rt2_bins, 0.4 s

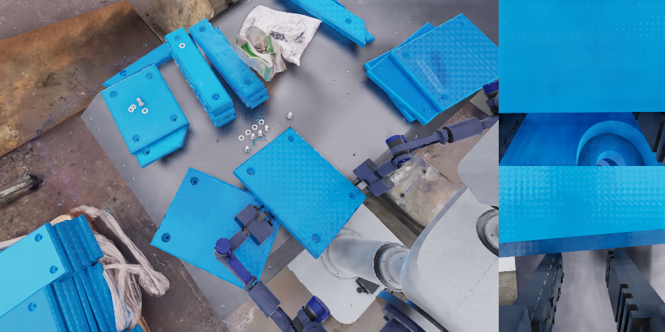R 126 -215 35, -2 29 -96, 100 -7 -4, 20. L 328 172 108, 0 -91 -41, -100 -1 4, 51. Camera 326 287 1196, 18 -16 -97, -67 -74 -1

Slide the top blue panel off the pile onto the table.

0 122 98 128 128 128 128 191 126 96 128 127 129 124 95
